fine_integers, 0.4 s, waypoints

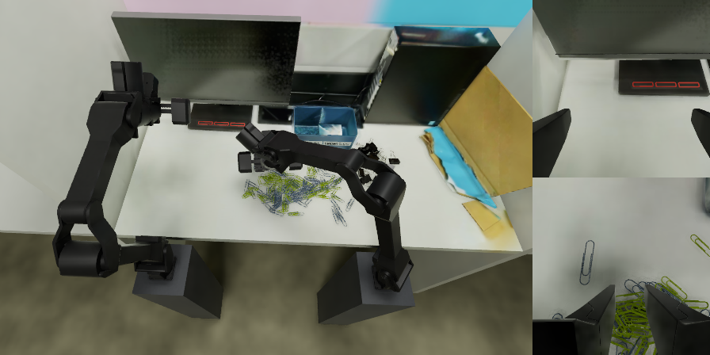R 323 25 64, 48 5 -88, 11 -99 0, 20. L 353 313 262, 74 2 -67, 1 -100 -2, 86. Camera -181 14 830, 51 2 -86, 4 -100 0
32256,2465,6416,-30152,-1665,-7682,2022,35300,31268,26247,-28538,23,-12684,8592

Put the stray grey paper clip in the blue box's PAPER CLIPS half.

33478,7455,3189,-30420,-61,-8012,2090,35301,31268,26249,-28534,32,-12699,8592
